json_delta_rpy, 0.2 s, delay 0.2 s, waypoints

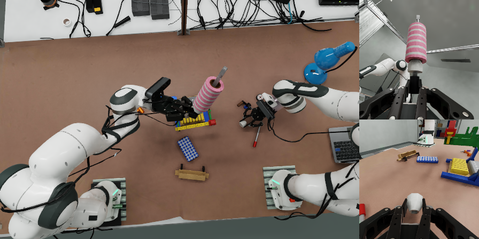R 351 -317 49, -44 75 -49, 86 50 0, 36. L 353 9 508, -39 -81 44, -67 58 47, 23. Camera 237 72 1203, 14 -1 -99, -7 -100 0

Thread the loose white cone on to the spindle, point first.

{"right": {"position": {"x": -8.8, "y": -4.6, "z": -4.8}, "rotation": {"roll": -0.6, "pitch": -0.3, "yaw": 0.0}, "grip": 0.00}, "left": {"position": {"x": 0.1, "y": 0.0, "z": 0.0}, "rotation": {"roll": 0.2, "pitch": -0.3, "yaw": 0.4}, "grip": 0.00}}
